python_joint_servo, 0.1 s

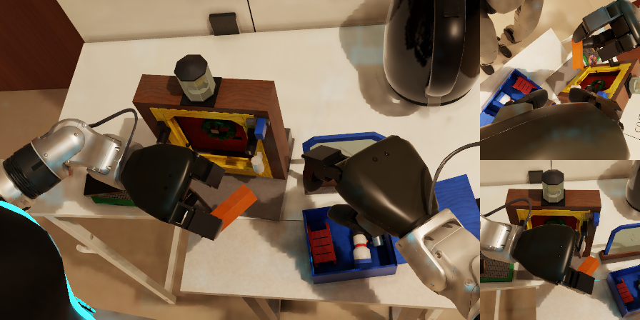R joints -20 -97 45 -13 1 -35 -35, 244 -142 200, 3 68 -74, 49 63 60, 29, tips -30 64 127, -27 101 122, -56 44 54. L joints -55 47 -54 6 52 -60 33, 214 -4 153, 1 -47 -88, -52 -76 40, 19, tips 6 73 130, 2 98 133, 43 41 59. Camera 22 -196 708, 44 27 -86, 21 -96 -20
right.servo_j([-0.343, -1.691, 0.787, -0.221, 0.021, -0.613, -0.614])
right.gripper.move(0.029)
right.move_thumb(-0.030, 0.064, 0.127)
right.move_index(-0.027, 0.101, 0.122)
right.move_middle(-0.056, 0.044, 0.054)
left.servo_j([-0.953, 0.813, -0.938, 0.112, 0.914, -1.041, 0.571])
left.gripper.move(0.019)
left.move_thumb(0.006, 0.073, 0.130)
left.move_index(0.002, 0.098, 0.133)
left.move_middle(0.043, 0.041, 0.059)

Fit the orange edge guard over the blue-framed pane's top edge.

right.servo_j([-0.331, -1.583, 0.789, -0.284, -0.082, -0.547, -0.733])
right.gripper.move(0.038)
right.move_index(-0.027, 0.100, 0.122)
left.servo_j([-0.969, 0.853, -0.906, 0.092, 0.752, -1.032, 0.538])
left.gripper.move(0.000)
